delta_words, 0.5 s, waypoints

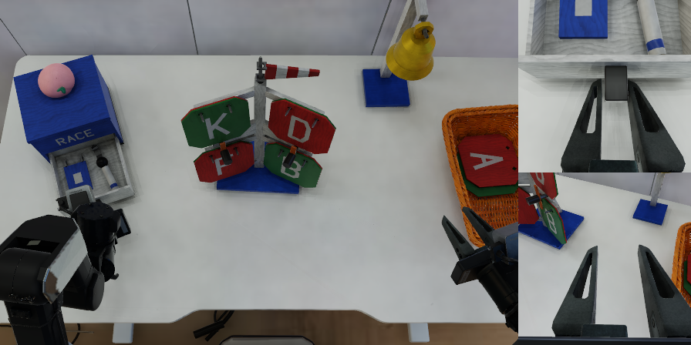R 301 766 223, -37 27 89, 92 1 39, 34. L -316 998 309, -25 64 72, 94 0 33, 22. Camera 1035, 0 93 36, 100 0 0

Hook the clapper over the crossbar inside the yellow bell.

R right 0 open 1 L down 1 tipaway 0 open 57
